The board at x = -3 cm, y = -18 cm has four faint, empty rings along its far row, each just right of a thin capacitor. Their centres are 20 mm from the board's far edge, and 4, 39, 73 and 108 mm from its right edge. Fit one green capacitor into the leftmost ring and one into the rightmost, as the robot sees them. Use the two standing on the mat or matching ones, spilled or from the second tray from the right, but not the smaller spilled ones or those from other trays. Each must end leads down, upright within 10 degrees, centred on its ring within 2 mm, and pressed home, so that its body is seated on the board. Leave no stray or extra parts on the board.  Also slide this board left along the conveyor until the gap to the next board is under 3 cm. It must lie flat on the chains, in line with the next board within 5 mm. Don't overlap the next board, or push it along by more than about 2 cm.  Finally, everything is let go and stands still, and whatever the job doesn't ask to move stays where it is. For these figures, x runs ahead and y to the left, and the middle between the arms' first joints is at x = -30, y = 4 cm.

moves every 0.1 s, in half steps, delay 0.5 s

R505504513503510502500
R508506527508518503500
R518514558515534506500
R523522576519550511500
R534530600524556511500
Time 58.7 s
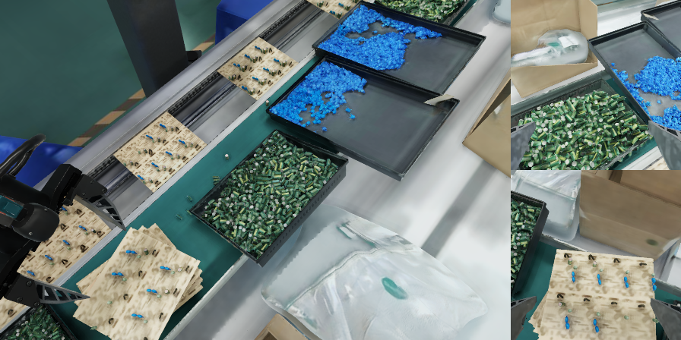C564 R455612276552583481464501407082e363540336 L590611459526557422405500469083e502550528

R540536612528562512500
R543542618532568514500
R547546626534572514500e572584472
R553550628534572514500e587590475
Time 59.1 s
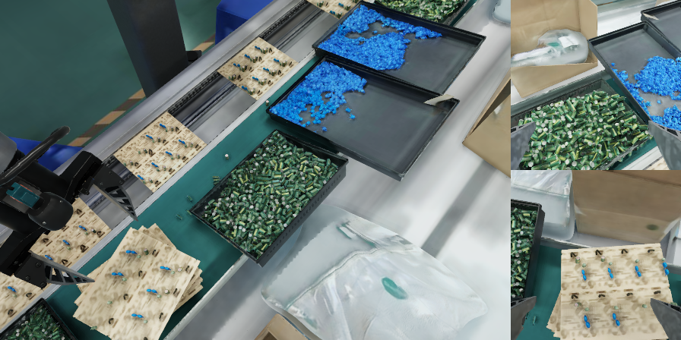C564 R457614282545586476445506417082e363540335 L590611459526557422405500469083e502550528

R559550620532564510500
R557552601529560507500
R554556592526562508500
R549560584525558510500
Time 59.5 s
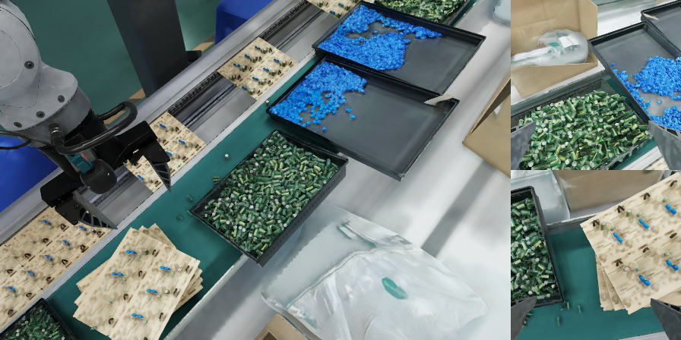C564 R462619295531592474419511443082e367546333 L590611459526557422405500469083e502550528

R548560576526554508500e580530499
R536548554518540505500e558506493
R524528526508524506500
R512512511503512502500
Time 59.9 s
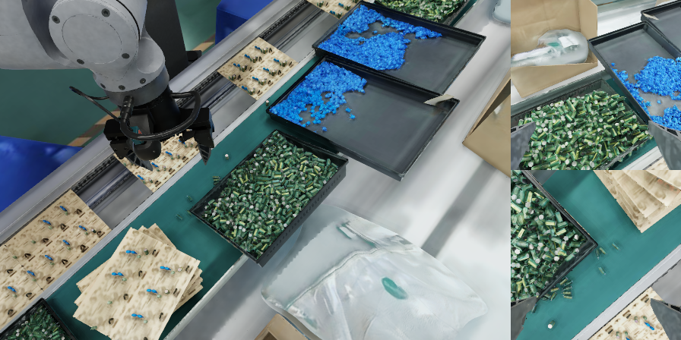C564 R471631319509599485400509501082e386563329 L590611459526557422405500469083e502550528

R506504506
hold
hold
hold
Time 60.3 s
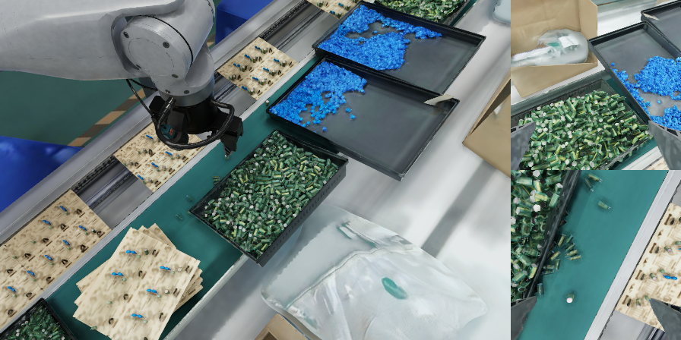C564 R478642331501600499406501535082e399570330 L590611459526557422405500469083e502550528

hold
R509508504500500500460
R520514506500500500460
R531530511500500500460
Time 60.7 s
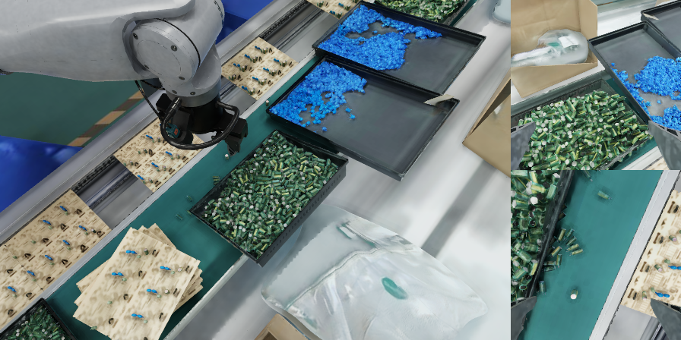C564 R479642332500600500408500539082e401571330 L590611459526557422405500469083e502550528

R539542514500500500466e544498499
R527540514502500501479e535490495
R514526500499500502492
R507516497
R502512501
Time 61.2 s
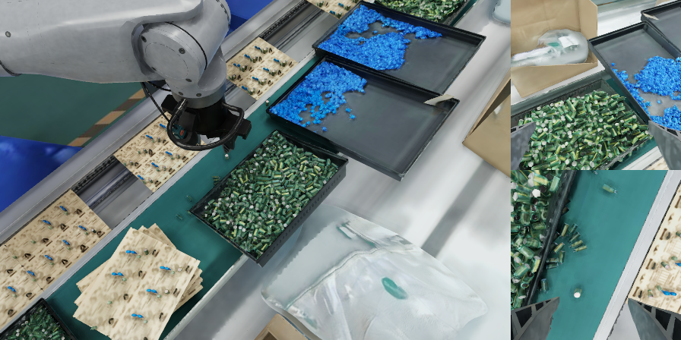C564 R482645333500600500408500539043e403572330 L590611459526557422405500469083e502550528

R499508502
R499504502e501492496
Re501492496
R499498497
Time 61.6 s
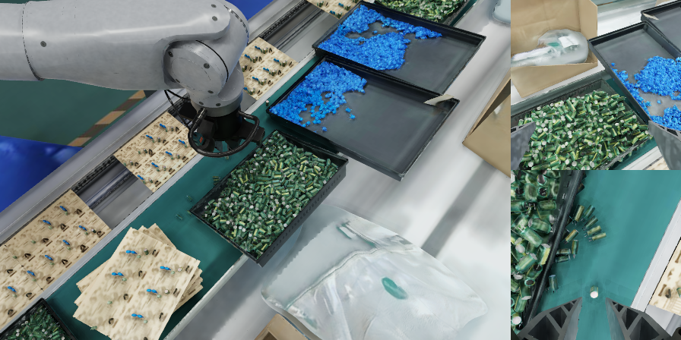C564 R486651335500600500408500539016e409572330 L590611459526557422405500469083e502550528

hold
hold
hold
hold
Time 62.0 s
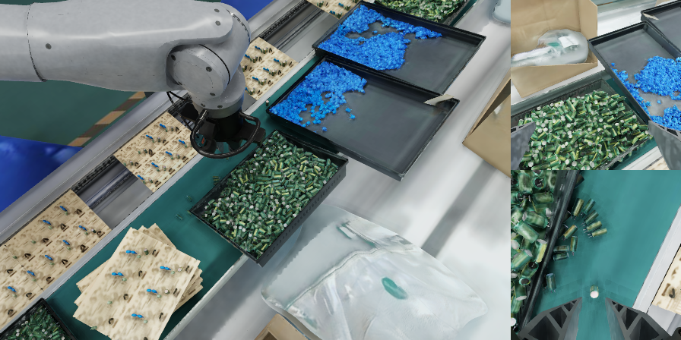C564 R486653335500600500408499539016e410572330 L590611459526557422405500469083e502550528

hold
hold
hold
R500504500
R500508500
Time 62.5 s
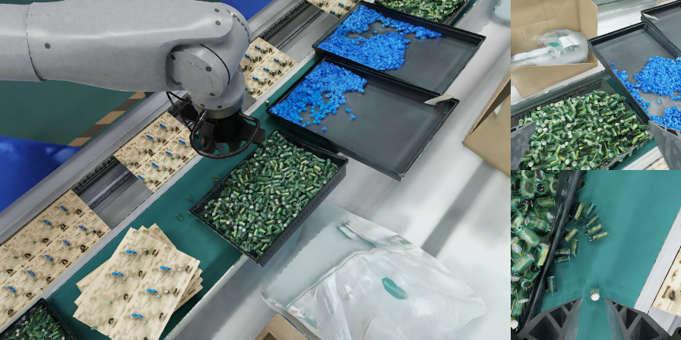C564 R486653335499600500408500539016e410572330 L590611459526557422405500469083e502550528

R498510499
R499510502
R498506503
R499504504
R498504503
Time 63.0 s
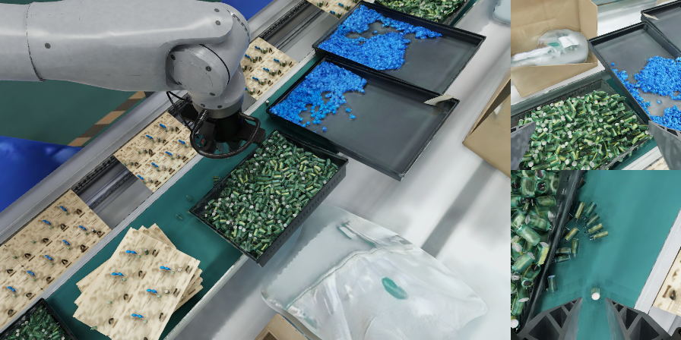C564 R486653335500600500408500539016e410572330 L590611459526557422405500469083e502550528

R499504502
R499502502
hold
hold
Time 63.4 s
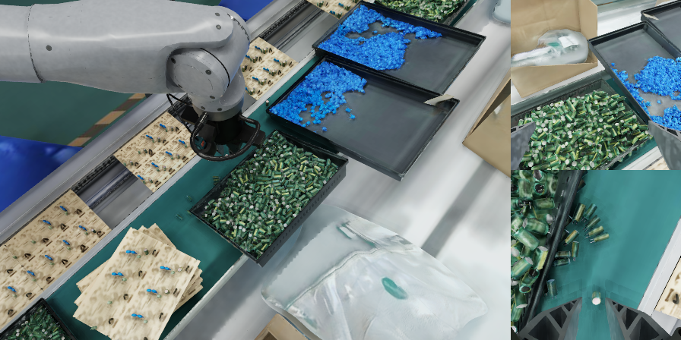C564 R486654335500600500408500539016e410572330 L590611459526557422405500469083e502550528

R499502502500500500483
R499502502500500500483
R500500500500500500495
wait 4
R500494500
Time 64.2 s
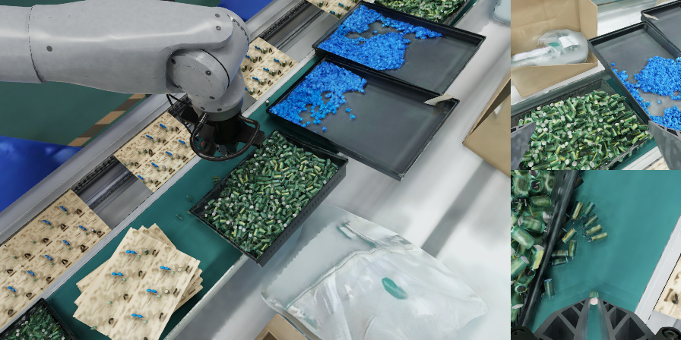C564 R486654335499600500408500539005e410572330 L590611459526557422405500469083e502550528

R500490500
R489480502
R478472504
R448474516
R424480526
R422498527e430474493
R433508520e442478497
R454514510
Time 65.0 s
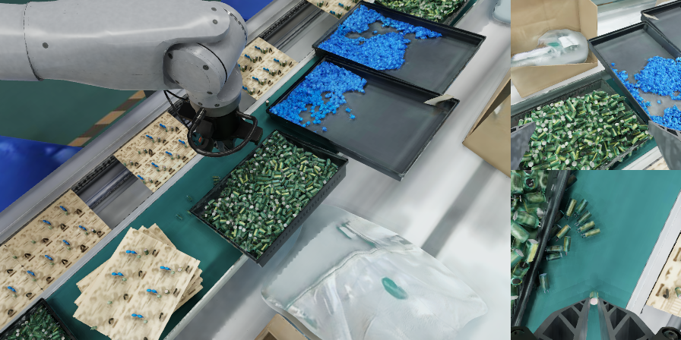C564 R484652336499600500408499539005e408571330 L590611459526557422405500469083e502550528

R471516507
R485514504
R492512502
R497506498
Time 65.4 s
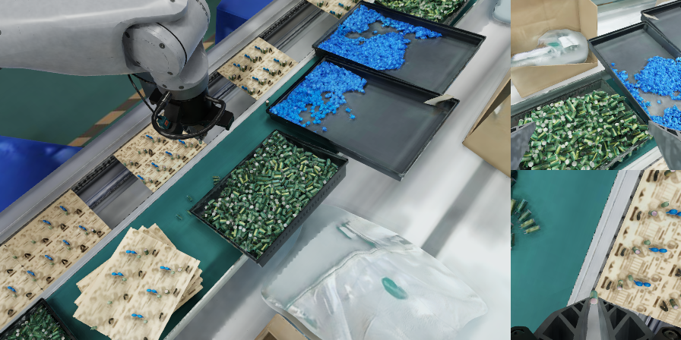C564 R472650341500600500408500539005e397568329 L590611459526557422405500469083e502550528

R498504496
hold
hold
hold
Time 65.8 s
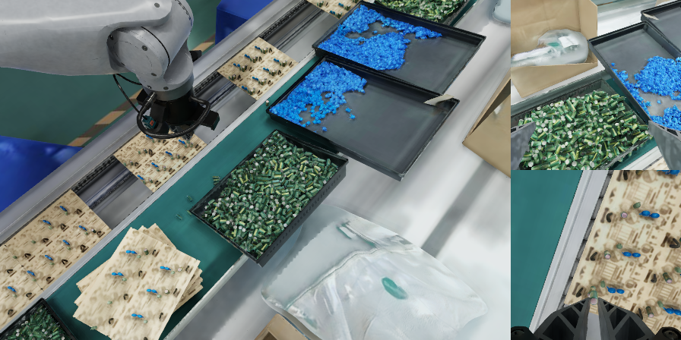C564 R467652343500600500408500539005e393567329 L590611459526557422405500469083e502550528

hold
R498504499
R498508499
R497510501
